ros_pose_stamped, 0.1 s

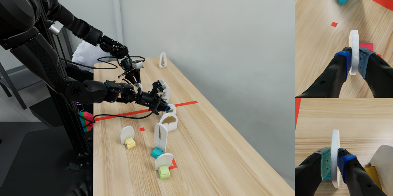R 428 -95 73, 87 -10 -49, -7 -99 7, 5. L 339 113 77, 32 -56 -76, -87 -50 0, 5. Camera 196 -592 526, 21 78 -59, 96 -27 0
right_pose: {position: {x: 0.4284, y: -0.0952, z: 0.0729}, orientation: {x: 0.862, y: -0.013, z: 0.504, w: 0.050}}
right_gripper: {position: 0.0049}
left_pose: {position: {x: 0.3392, y: 0.1130, z: 0.0771}, orientation: {x: 0.812, y: -0.471, z: 0.299, w: 0.173}}
left_gripper: {position: 0.0052}

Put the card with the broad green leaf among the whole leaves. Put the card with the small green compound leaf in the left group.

right_pose: {position: {x: 0.4285, y: -0.0951, z: 0.0729}, orientation: {x: 0.862, y: -0.014, z: 0.504, w: 0.050}}
right_gripper: {position: 0.0000}
left_pose: {position: {x: 0.3385, y: 0.1113, z: 0.0754}, orientation: {x: 0.812, y: -0.474, z: 0.297, w: 0.170}}
left_gripper: {position: 0.0000}
